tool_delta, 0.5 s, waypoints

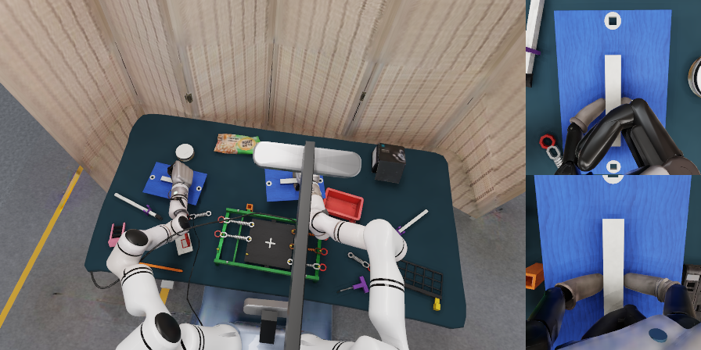R 142 1075 540, -16 98 11, -6 -13 99, 18, tips 14 96 115, 4 117 149, -8 77 94, -25 82 78, -43 75 77. L -322 1148 567, -27 96 7, 24 0 97, 17, tips 17 96 114, 44 113 140, 34 76 79, 51 74 70, 61 80 51. Camera 1205, 2 89 46, 100 -2 0

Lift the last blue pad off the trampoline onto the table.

R507496574511501521482t500500500 L496506538506499483483t500500500i500500500
